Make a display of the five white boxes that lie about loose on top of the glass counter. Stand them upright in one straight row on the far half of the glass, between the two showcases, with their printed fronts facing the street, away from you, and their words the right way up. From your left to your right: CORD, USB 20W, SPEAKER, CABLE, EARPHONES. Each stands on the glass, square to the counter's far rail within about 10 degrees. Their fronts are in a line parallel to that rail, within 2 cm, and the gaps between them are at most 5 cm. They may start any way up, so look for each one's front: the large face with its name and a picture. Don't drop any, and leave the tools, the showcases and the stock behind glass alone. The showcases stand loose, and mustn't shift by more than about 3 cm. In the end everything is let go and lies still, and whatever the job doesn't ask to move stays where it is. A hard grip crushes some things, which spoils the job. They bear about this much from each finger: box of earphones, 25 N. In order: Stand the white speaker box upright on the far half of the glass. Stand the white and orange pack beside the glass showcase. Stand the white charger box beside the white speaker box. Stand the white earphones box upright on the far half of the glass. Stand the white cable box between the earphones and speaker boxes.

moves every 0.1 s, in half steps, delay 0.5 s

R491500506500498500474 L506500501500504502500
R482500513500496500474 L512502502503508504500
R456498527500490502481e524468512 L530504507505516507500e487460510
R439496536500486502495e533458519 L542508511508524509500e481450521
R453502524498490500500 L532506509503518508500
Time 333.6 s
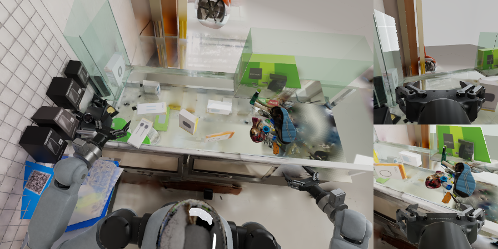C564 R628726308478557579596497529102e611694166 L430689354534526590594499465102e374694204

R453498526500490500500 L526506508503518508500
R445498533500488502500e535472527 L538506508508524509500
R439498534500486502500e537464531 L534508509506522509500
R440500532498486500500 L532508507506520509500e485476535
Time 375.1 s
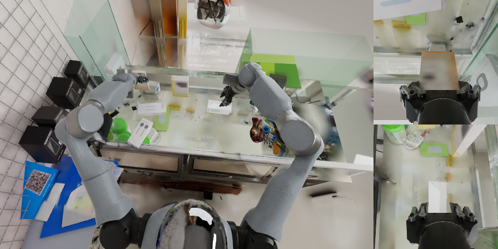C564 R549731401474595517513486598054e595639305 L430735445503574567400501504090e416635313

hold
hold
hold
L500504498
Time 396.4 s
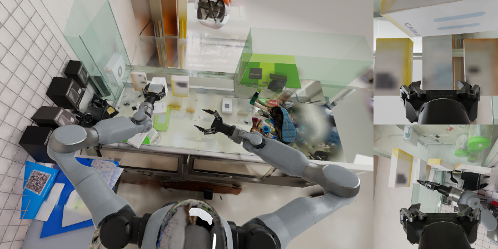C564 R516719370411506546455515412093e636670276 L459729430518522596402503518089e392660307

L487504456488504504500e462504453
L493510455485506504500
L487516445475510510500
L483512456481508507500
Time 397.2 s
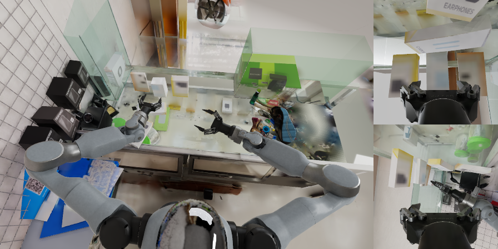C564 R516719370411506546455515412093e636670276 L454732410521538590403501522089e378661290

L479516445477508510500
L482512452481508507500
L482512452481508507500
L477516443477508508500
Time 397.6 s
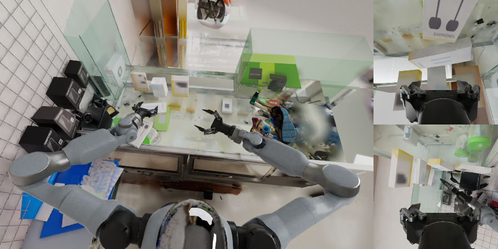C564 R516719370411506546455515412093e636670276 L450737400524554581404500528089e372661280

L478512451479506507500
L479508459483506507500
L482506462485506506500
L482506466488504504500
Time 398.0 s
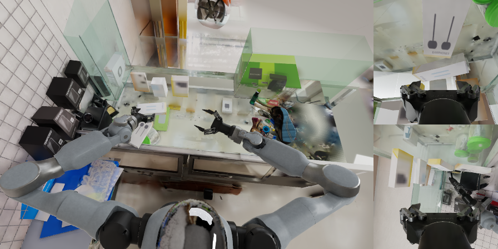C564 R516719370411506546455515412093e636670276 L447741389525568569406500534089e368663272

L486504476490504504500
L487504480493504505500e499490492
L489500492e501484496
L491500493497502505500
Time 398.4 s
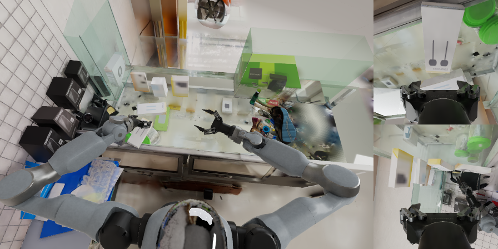C564 R516719370411506546455515412093e636670276 L444744379525578558407501538089e366665267

L492502489496502503500
L491500491496502503500
L490502489496502503500e501490496
L491500491496502503500e502482498
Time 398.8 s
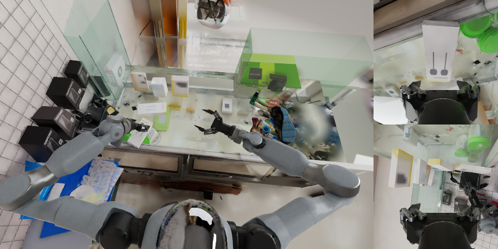C564 R516719370411506546455515412093e636670276 L441746373524583550409502540089e365666264

L491498495
L492498501
L494498503e502492502
L494500503e503492504
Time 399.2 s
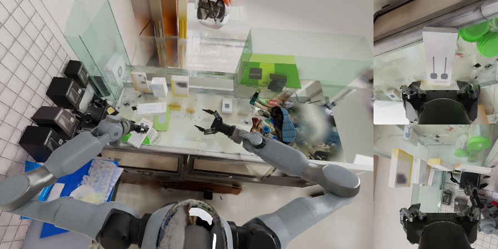C564 R516719370411506546455515412093e636670276 L440747370524585546409503542089e365665264

L497498505
L497496505
L496498503
hold
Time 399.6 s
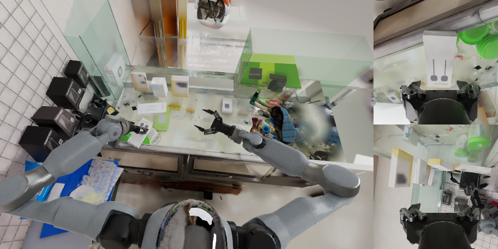C564 R516719370411506546455515412093e636670276 L440747368524586544409504542089e366663263

hold
hold
hold
L503510506498500502512
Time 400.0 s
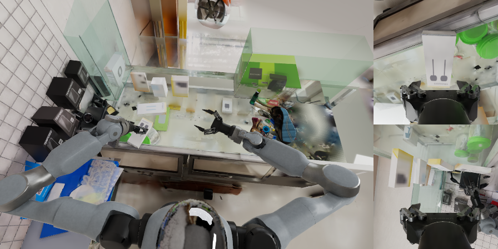C564 R516719370411506546455515412093e636670276 L439747368524586545409503542089e366662263

L506520511498498502512
L509530517498498500510
L507534517e529444542
L506532515e531442542
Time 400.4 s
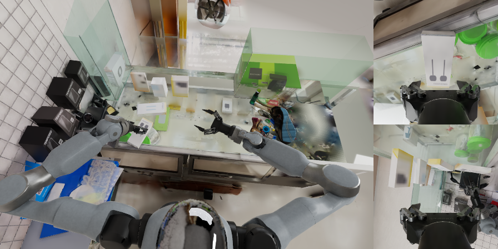C564 R516719370411506546455515412093e636670276 L439747369524586545409503542089e366661264

L500526512
L501518506
L501514506
L506510509e518474521
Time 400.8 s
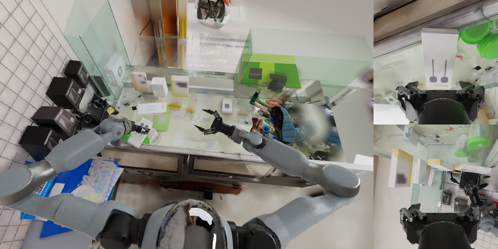C564 R516719370411506546455515412093e636670276 L441751371523586545409503542101e369656268

L503512508e520472523
L501512506
L501514506
L503514506
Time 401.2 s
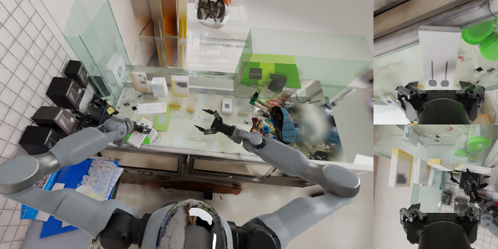C564 R516719370411506546455515412093e636670276 L441756373523587544409503541101e372649274

L503506506
hold
hold
hold
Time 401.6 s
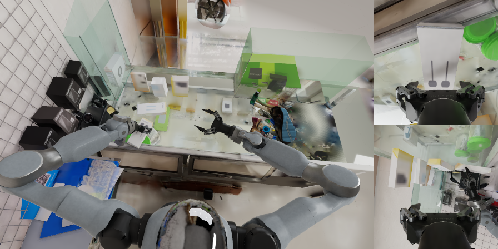C564 R516719370411506546455515412093e636670276 L442758374523587544409503541101e375646278

hold
hold
L500500500500500500494
L500500500500500500494
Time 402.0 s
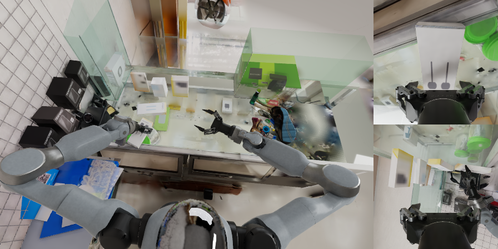C564 R516719370411506546455515412093e636670276 L442759375523587544409503541101e376646279

L500500500500500500487
L500500500500500500487
L500500500500500500487
L500500500500500500487
L500500500500500500487
L500500500500500500487
L500500500500500500487
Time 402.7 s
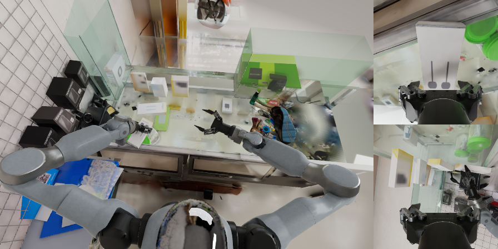C564 R516719370411506546455515412093e636670276 L442759375523587544409503541094e376646279

L500502498500500500487
L500502498500500500487
L500502498500500500494
L500502498500500500494
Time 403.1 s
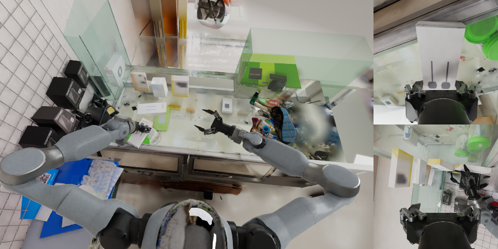C564 R516719370411506546455515412093e636670276 L442759375523587544409503541074e376646279

L500502498500500500494
L500502498500500500504
hold
hold
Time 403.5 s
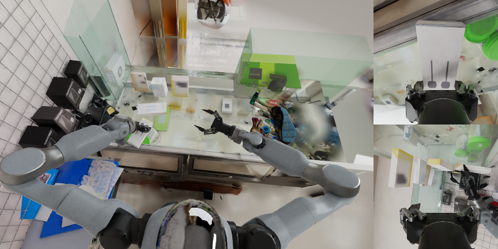C564 R516719370411506546455515412093e636670276 L442759375523587545409503541071e376646279

R500500500500500500509 L500490498
R500500500500500500509 L500478498
R500500500500500500506 L505458503498496498500
Re507518491 L509444505497494496500
Re507520491 L523450506493488493500e526456508
L535466505486480490500e539448528
L537478506484476490500
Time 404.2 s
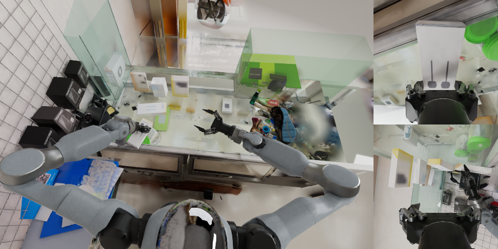C564 R516719370411506546455515412094e636670276 L442759375523587544409503542071e376646279

L540482508482474489500
L542482511482474489500
L543480515482474489500
L545480515482474487500
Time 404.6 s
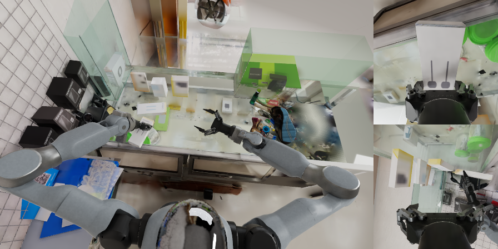C564 R516719370412506546455515412101e636672275 L445752373524588541407509536071e377641277

Re505512493 L545480515482472487500e552468534
Re503512493 L545480515480472489500e554470536
L545480517480472489500
L547480517480472489500
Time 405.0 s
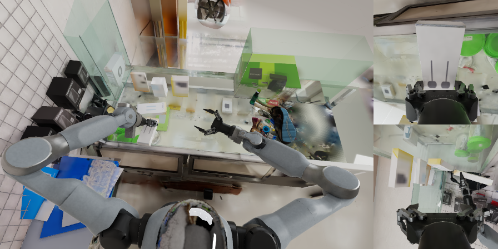C564 R516719370411506546455515412101e636672275 L454749373525592531403522513071e387634286

L547478517480472489500
L548478519480474489500
L546478519478474489500
L548478519478472487500
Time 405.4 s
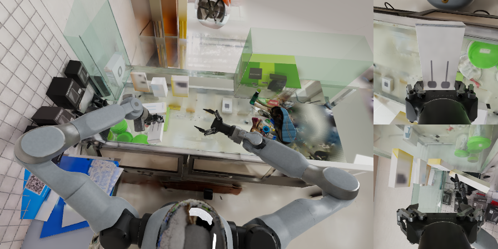C564 R516719370411506546455515412101e637674274 L464746373529593521406531488071e396628293

L550476518480472487500e523516529
L548478519478474489500e521520529
L551476518478474487500
L552476520478474489500
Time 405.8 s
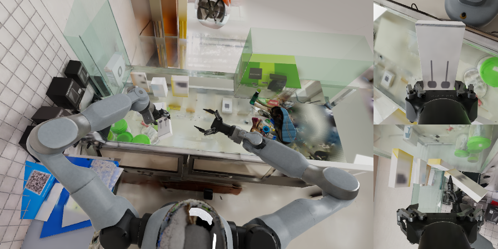C564 R516719370411506546455515412101e637674274 L473744374533594511414535464071e404627299

L550476518476474490500
L550476518476474490500
L542478520480478491500
L531484515487484492500
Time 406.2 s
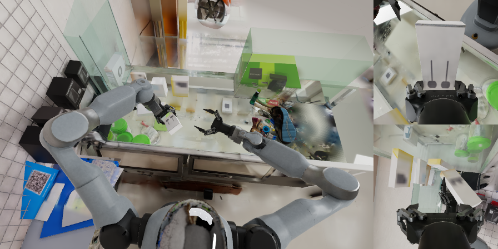C564 R516719370411506546455515412101e637674274 L481741374539592502424534444071e409629304

L526484512489488494500
L524486508489488496500
L526486510491490495500
L520488509493492495500
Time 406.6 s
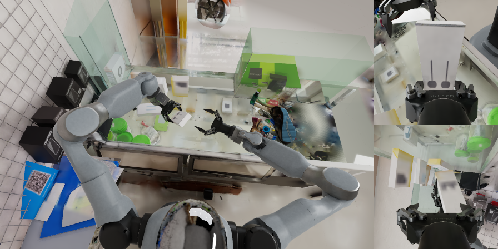C564 R516719370411506546455515412101e637674274 L492737376547588493441526423071e415632310

L515490508495494497500
L515490506498496498500
L517490503495496497500
L515490504495496497500
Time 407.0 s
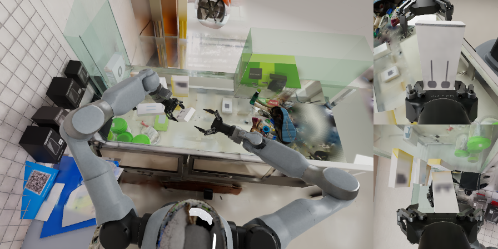C564 R516719370411506546455515412101e637674274 L497735377552585489450520416071e418635313

L513492506495494497500
L515490506
L509494505
L507494503
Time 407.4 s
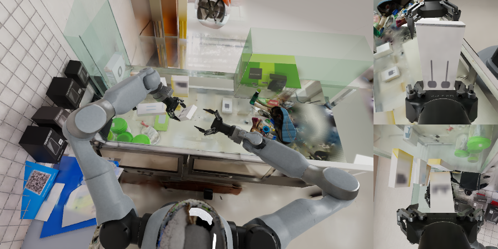C564 R516719370411506546455515412101e637674274 L499734378554583488454518413071e419636314

L506494501
L506494501
L506494501
L504496501
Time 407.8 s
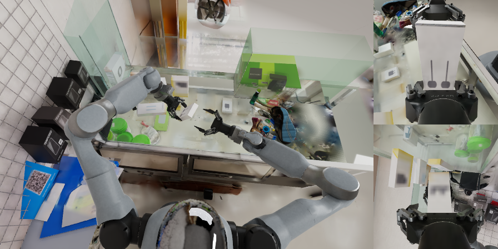C564 R516719370411506546455515412101e637674274 L501734378555582487457516411071e419637315

L502496502
hold
hold
hold
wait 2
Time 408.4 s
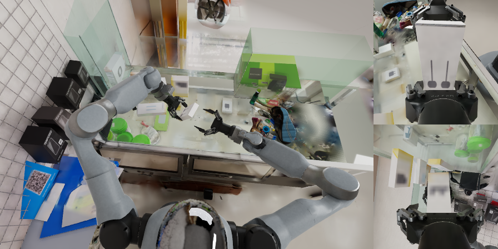C564 R516719370411506546455515412101e637674275 L501733379556582487457516411071e419637315

R485502506
R468502515
R456502519
R459502521
R464502518
R472502515
R482500511
R485502508
R487500508
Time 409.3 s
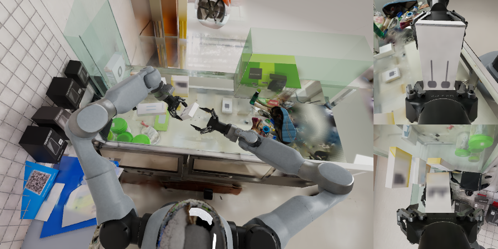C564 R510719372411506546455515412101e634674279 L501733379556582488457516411071e419637315

R487502508
R489500508
R489500508
R489500508
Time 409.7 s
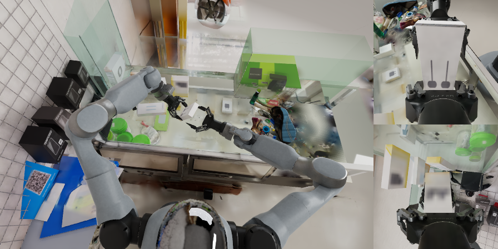C564 R505720375411506546455515412101e631674284 L501733379556582488457516411071e419637315

R489500508
R493500505
R496500503
hold
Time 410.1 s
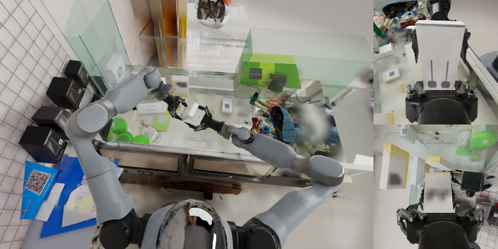C564 R503720376411506546455515412101e630675286 L501733379556582488457516411071e419637315

hold
hold
R500500502500500500494
R500500502500500500494
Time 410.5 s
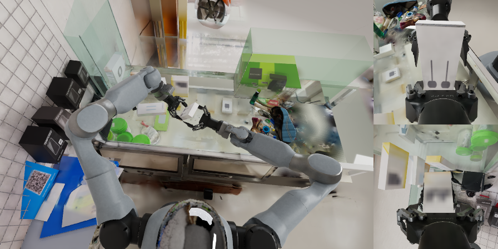C564 R501720376411506546455515412101e629675287 L501733379556582488457516411071e419637315

R500500500500500500487
R500500498500500500487
R500500498500500500487
R500500500500500500487
R500500500500500500487
R500500500500500500487
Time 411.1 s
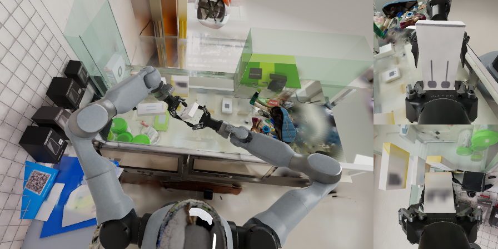C564 R501720377412506546455515412096e628675288 L501733379556582488457516411071e419637315

R500500500502500500487
R500500498500500500487
R500500498500500500494
R500500500500500500494
